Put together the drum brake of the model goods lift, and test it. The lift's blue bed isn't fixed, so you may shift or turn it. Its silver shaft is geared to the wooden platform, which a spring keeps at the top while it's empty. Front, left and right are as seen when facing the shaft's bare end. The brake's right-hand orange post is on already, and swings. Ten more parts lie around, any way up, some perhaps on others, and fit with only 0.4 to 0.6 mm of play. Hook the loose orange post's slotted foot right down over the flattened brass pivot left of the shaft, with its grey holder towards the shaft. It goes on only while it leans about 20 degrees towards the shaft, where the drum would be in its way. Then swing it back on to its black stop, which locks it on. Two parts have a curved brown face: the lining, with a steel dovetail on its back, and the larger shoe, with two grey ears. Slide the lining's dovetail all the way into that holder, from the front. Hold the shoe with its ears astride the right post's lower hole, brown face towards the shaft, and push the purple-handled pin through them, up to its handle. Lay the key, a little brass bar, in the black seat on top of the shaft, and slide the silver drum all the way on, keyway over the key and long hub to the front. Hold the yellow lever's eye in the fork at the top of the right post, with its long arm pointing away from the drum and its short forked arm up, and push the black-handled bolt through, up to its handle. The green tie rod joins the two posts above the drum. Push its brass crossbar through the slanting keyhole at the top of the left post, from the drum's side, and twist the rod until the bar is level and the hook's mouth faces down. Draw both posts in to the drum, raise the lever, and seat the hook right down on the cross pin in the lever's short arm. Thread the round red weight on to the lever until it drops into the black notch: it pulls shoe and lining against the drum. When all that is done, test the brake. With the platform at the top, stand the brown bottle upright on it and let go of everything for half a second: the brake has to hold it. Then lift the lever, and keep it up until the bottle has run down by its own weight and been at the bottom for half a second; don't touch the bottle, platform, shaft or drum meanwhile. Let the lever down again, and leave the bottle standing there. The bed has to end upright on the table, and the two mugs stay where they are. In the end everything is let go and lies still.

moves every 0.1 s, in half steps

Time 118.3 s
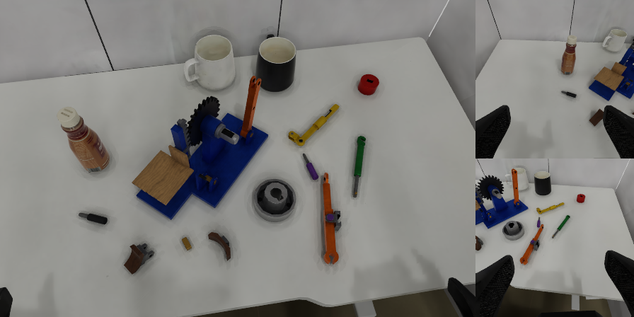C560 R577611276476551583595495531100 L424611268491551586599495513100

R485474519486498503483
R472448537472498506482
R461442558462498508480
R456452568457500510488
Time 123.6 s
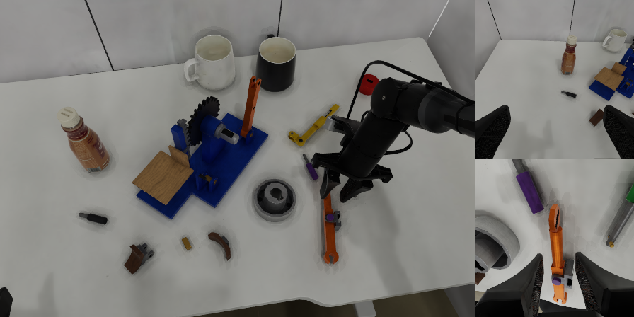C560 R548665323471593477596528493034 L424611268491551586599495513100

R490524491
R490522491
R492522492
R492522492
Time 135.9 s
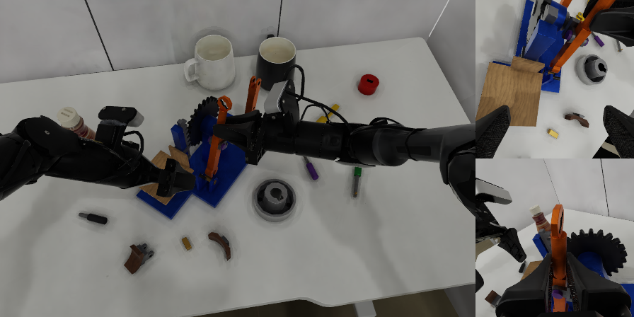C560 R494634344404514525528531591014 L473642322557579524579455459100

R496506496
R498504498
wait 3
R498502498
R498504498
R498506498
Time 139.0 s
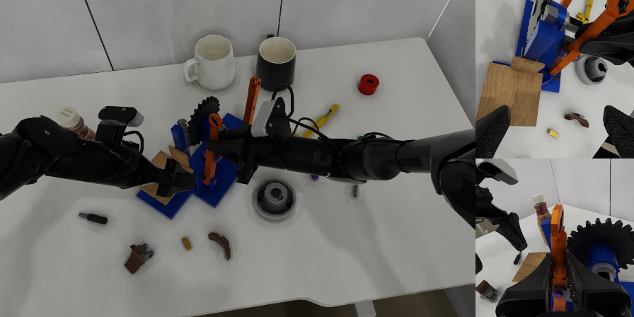C560 R490638339406518527530517594014 L473642322557579524579455459100

R483494475529502480490
R483496477527500479490
R485498479523502481490
R487498483519502485490
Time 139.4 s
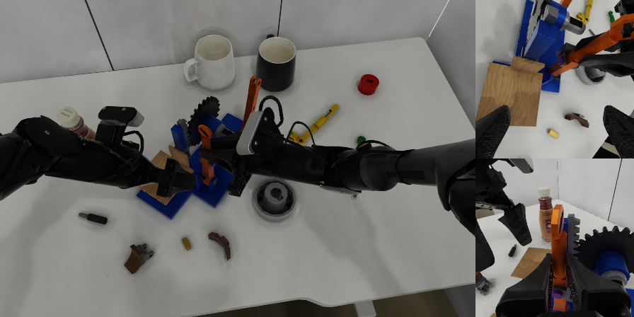C560 R488637335407523530531500595014 L473642322557579524579455459100

R489500485519502487490
R491500485517500487490
R491500485517500487490
R491500489515500489490
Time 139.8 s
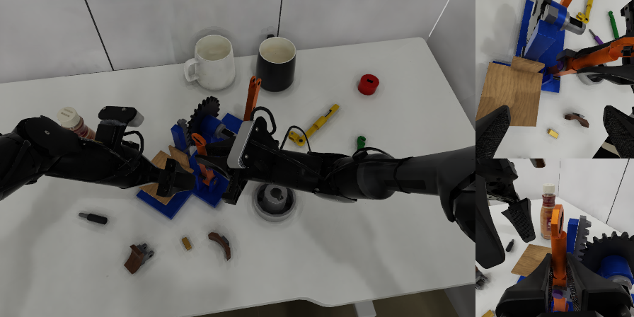C560 R486637333409525532531490595014 L473642322557579524579455459100

R494500494508502492490
R498498498504502494490
hold
hold
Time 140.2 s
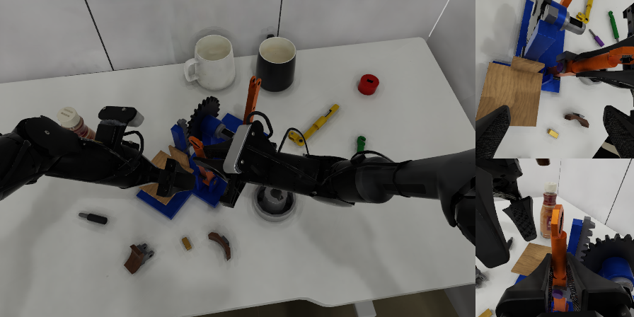C560 R486637332410526533531487594014 L473642322557579524579455459100

hold
hold
hold
R502498502500500500517
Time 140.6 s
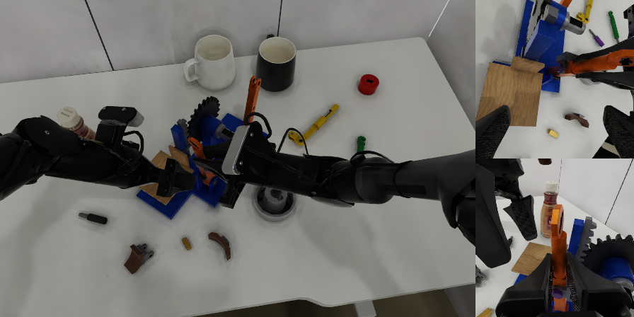C560 R486637332410527533531486594015 L473642322557579524579455459100

R502498502500500500517
R500498502500500500513
hold
R500504500
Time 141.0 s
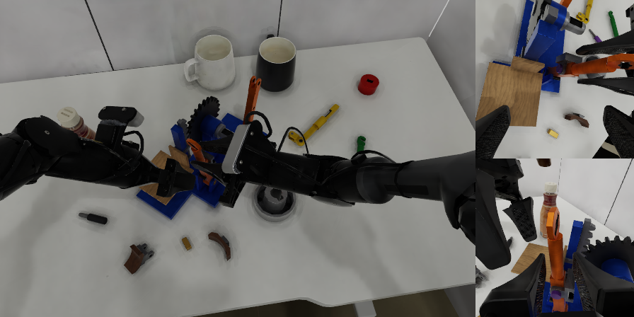C560 R486636332410527534531485594029 L473642322557579524579455459100

hold
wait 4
R527496489
R555488481
R551488483
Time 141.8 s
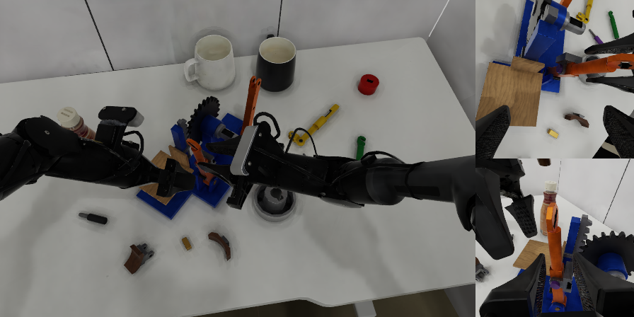C560 R490636331410528534531485594029 L473642322557579524579455459100

R541498476507500490500
R534512468513498479500
R528526463520494465500
R522538463524494459500
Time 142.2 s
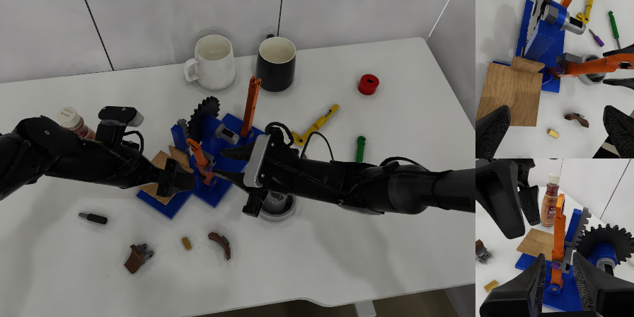C560 R495636327413535535527475593029 L473642322557579524579455459100

R518542461524490455500
R518544461526488455500
R522542465524488457500
R524542465524488457500
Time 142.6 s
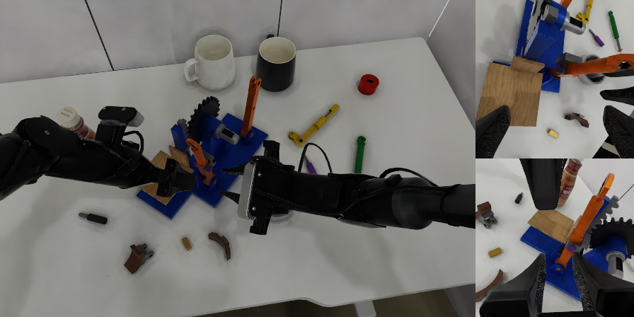C560 R497641322419548534514459590029 L473642322557579524579455459100

R526540463522486457500
R526538463522486457500
R528538463520484457500
R530536464520482457500
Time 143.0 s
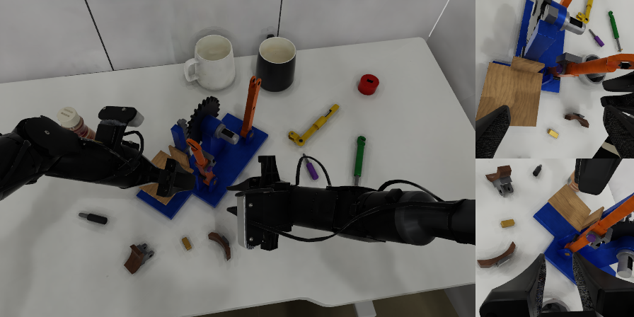C560 R499646316429562534492445583029 L473642322557579524579455459100

R532536466518480457500
R534534466518480457500
R534532466516478457500
R534532464516476457500
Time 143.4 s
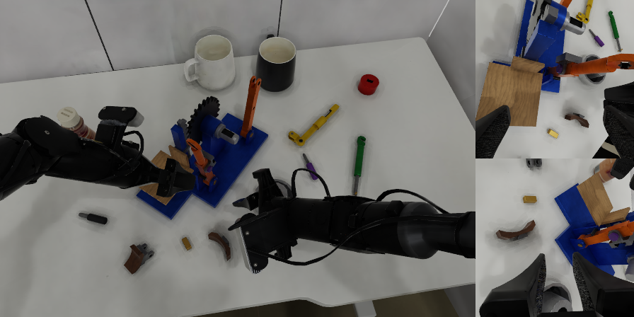C560 R502649312439571534472440575029 L473642322557579524579455459100

R534530466514476457505
R534528466514474457505
R534524468514472457500
R532520470514472459500
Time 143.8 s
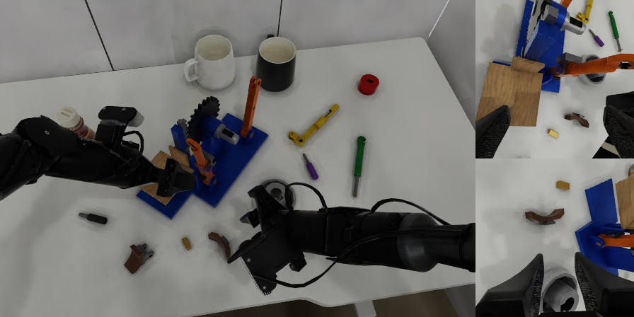C560 R507654306453582532446445564033 L473642322557579524579455459100

R528516471514468459500
R524512473512468461500
R519508475510468461500
R517508477508470462500
